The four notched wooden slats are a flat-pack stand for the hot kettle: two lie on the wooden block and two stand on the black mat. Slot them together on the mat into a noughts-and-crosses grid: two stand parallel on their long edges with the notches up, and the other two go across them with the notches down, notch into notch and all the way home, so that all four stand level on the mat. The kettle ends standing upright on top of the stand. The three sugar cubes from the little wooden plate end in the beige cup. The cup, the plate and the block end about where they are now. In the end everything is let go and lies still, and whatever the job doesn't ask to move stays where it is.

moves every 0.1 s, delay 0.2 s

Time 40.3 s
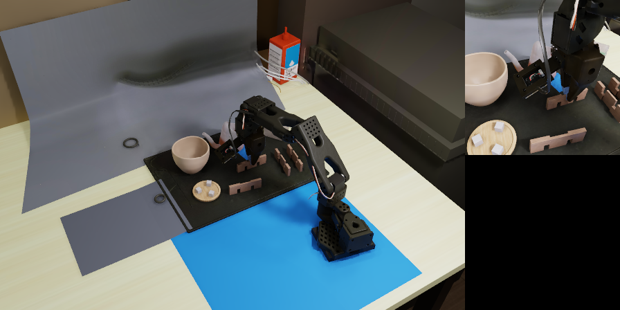C541 R511685457500600501544501410003

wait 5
R501485501502499502498
R500470501505497504498
R510469505506498505498
R523477507505500503498
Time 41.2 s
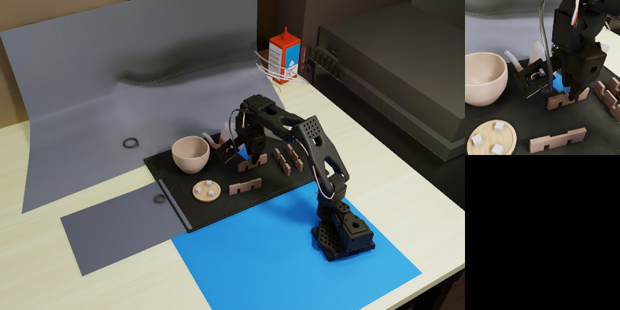C541 R511682456500600501546501411003

R533492507500505499498
R533500507497507497498
R526502506496506497498
R522502505497506498498
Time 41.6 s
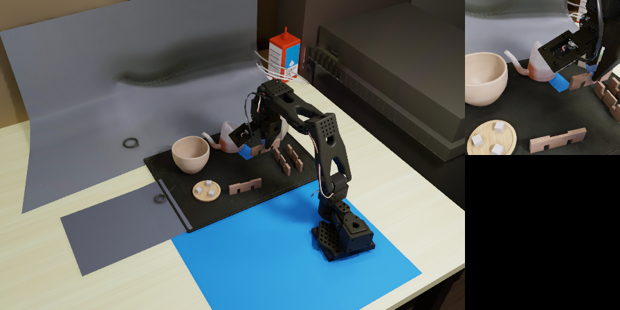C541 R520674459498600505545506411003

R520503503497505498498
R518503503497505499498
R515501503498504499498
R513501502498504499498
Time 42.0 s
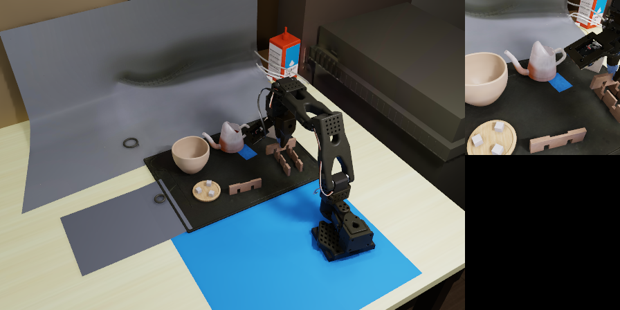C541 R529675461500600501539501408003

R510502501498503499498
R506501501
R501501500500500500498
R498503499501499500498
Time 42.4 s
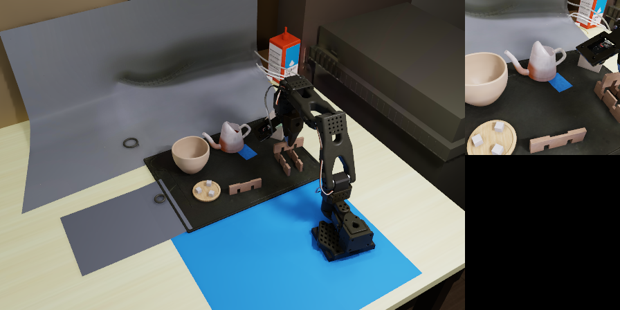C541 R533675462501600499535499406003

R497503500
R498504499
R498504499500499500498
R499504499
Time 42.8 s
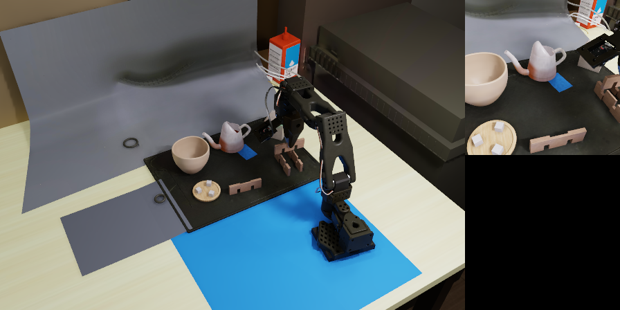C541 R533676462501600499535499406003

R499503500
hold
hold
hold
